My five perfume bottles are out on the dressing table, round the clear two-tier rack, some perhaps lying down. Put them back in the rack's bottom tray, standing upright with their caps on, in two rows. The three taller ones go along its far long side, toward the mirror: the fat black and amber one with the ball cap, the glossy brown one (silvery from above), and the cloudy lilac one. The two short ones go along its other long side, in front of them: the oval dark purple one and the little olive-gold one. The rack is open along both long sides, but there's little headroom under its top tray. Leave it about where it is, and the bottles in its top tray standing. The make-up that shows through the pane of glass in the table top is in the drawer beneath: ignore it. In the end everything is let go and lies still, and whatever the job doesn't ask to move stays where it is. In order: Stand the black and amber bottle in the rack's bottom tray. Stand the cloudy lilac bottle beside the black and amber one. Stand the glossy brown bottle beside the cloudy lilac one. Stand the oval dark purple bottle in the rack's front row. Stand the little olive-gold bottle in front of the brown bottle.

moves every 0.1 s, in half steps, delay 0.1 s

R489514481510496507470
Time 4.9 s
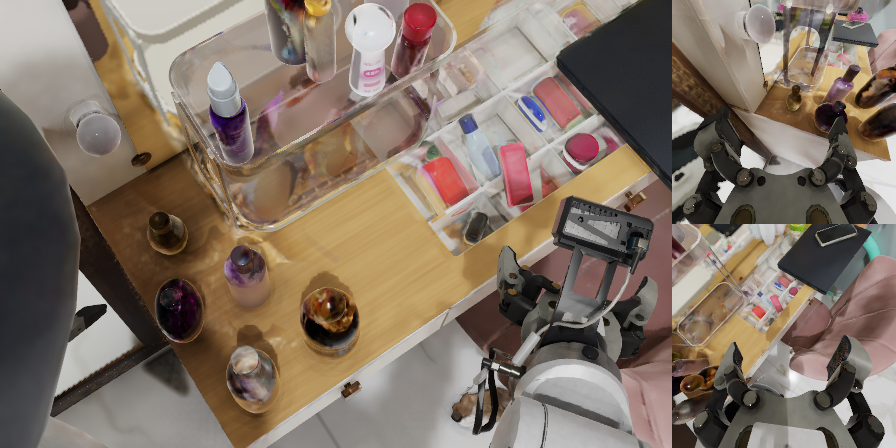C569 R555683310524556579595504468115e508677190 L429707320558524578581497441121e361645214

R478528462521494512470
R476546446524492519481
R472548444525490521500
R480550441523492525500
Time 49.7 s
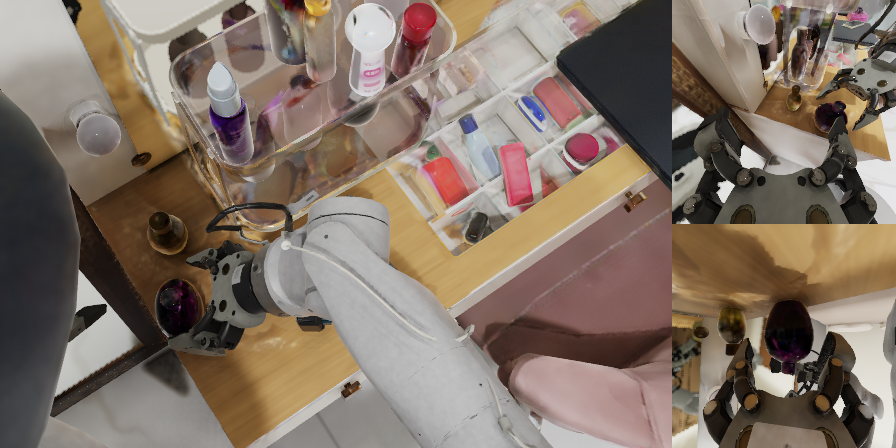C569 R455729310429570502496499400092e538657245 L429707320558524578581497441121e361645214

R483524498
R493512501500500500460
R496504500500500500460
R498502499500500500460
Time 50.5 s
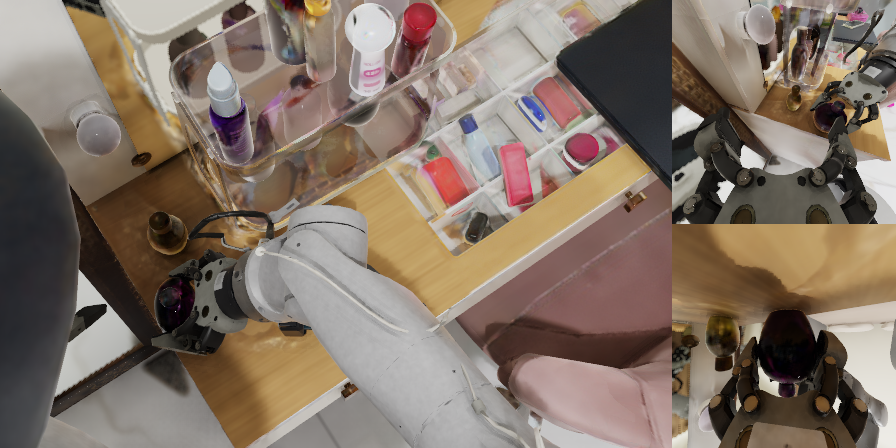C569 R453731310430571502496499400076e537655248 L429707320558524578581497441121e361645214

R501470498
R498454504e525470512
R499446506e530462517
R504468504
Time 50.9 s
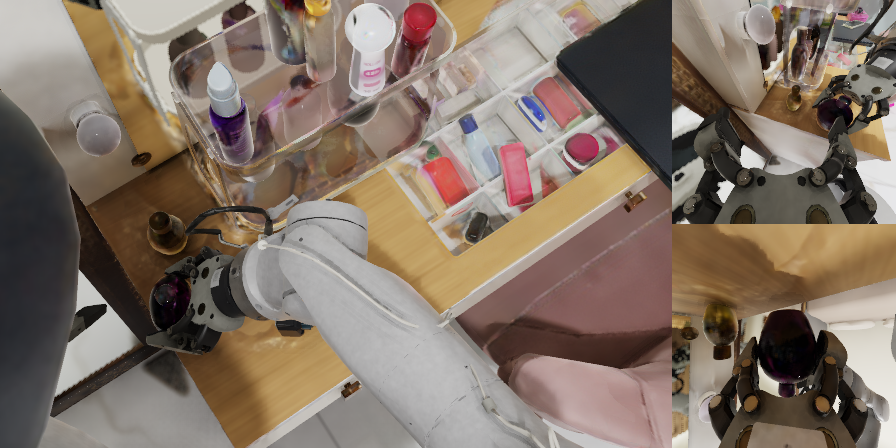C569 R452725310429571502496498400076e539653248 L429707320558524578581497441121e361645214

R501488503
hold
R499494502
R499494502
R499494502
R500496500
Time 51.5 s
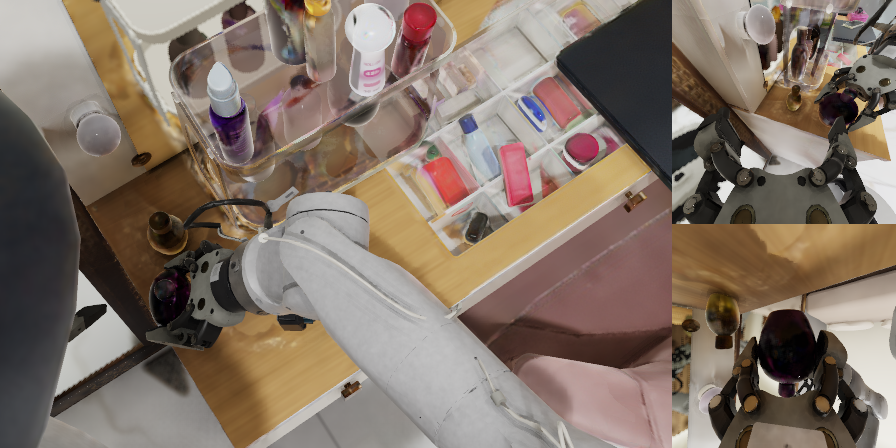C569 R453723310430571502496499400076e541651249 L429707320558524578581497441121e361645214

hold
hold
hold
R521498506500508500490
R546498512500518500490
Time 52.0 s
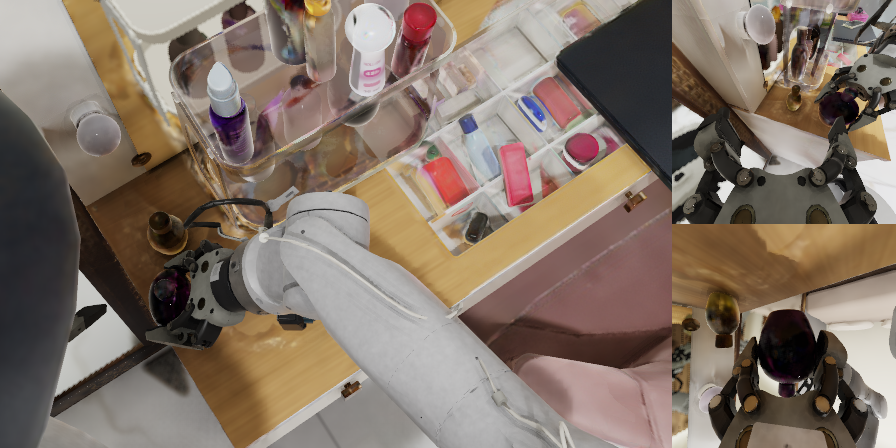C569 R454723311429571503495499400076e542651248 L429707320558524578581497441121e361645214

R565500517500526500490
R567502513500528500490
R567502513500530500490
R567500513500532500490e537492461
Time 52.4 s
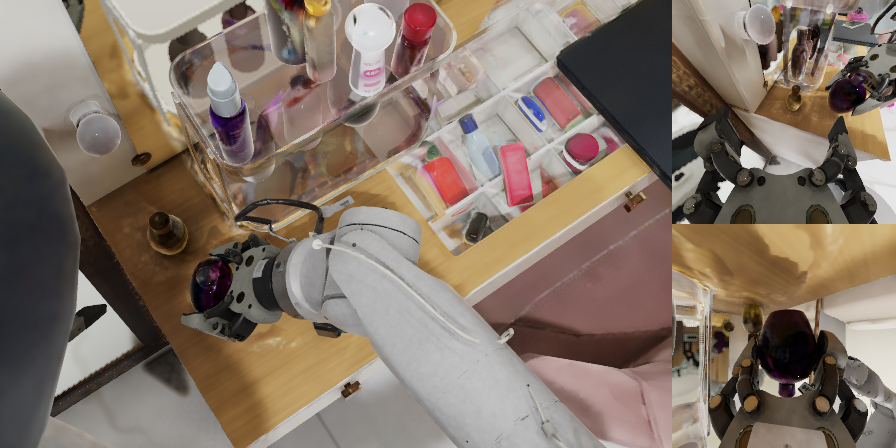C569 R468722315432571520471500404076e550650240 L429707320558524578581497441121e361645214

R566500515500532500490e533492461
R566502515500532500490
R564500523499534502490
R562502524497532501490
